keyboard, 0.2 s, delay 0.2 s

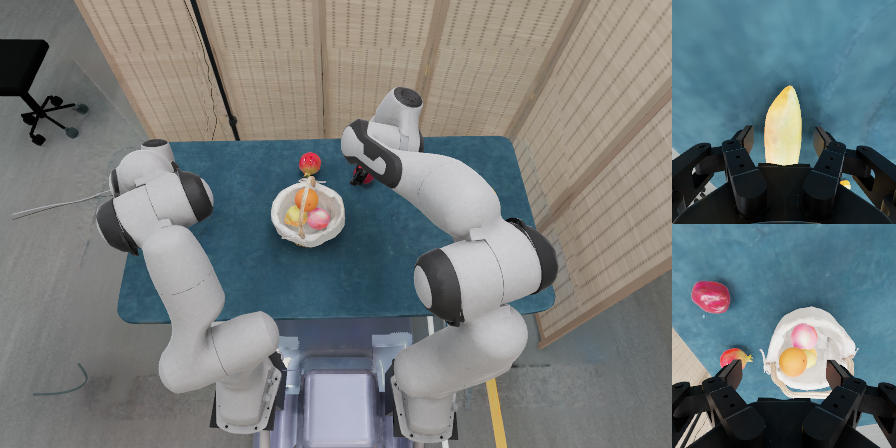R 68 979 700, -29 95 8, -26 0 -97, 85. L -546 1248 650, -9 93 -37, 97 0 -24, 62. Camera 1268, 1 88 47, 100 -1 0

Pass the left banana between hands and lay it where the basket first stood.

R> a6 r1 w1 x21 L> a1 f1 w1 x40
